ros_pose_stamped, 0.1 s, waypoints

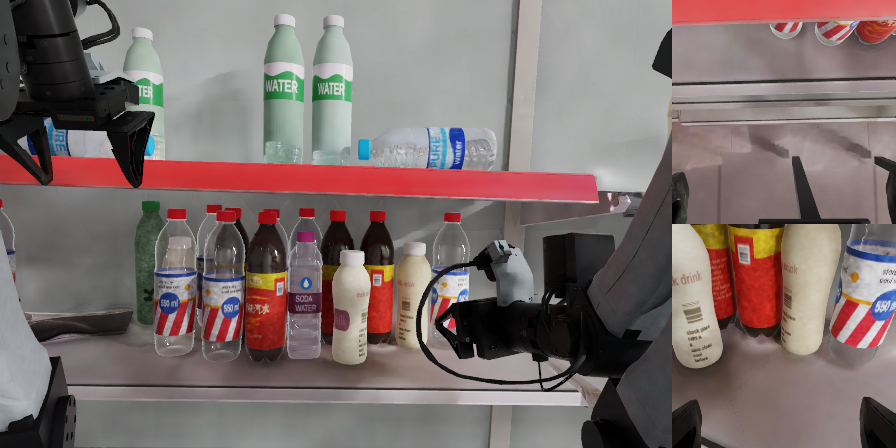R 300 -179 109, 89 38 -24, 40 -92 3, 80. L 197 280 300, 46 2 -89, 1 -100 -1, 98. Camera -252 -1 297, 99 1 -10, 2 -100 2
right_pose: {position: {x: 0.3003, y: -0.1787, z: 0.1093}, orientation: {x: -0.768, y: -0.167, z: -0.607, w: 0.115}}
right_gripper: {position: 0.0800}
left_pose: {position: {x: 0.1967, y: 0.2803, z: 0.3000}, orientation: {x: -0.972, y: -0.004, z: -0.235, w: 0.007}}
left_gripper: {position: 0.0982}

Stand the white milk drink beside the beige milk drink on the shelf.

right_pose: {position: {x: 0.3163, y: -0.1460, z: 0.1090}, orientation: {x: -0.772, y: -0.142, z: -0.610, w: 0.109}}
right_gripper: {position: 0.0804}
left_pose: {position: {x: 0.1967, y: 0.2802, z: 0.2999}, orientation: {x: -0.972, y: -0.004, z: -0.235, w: 0.007}}
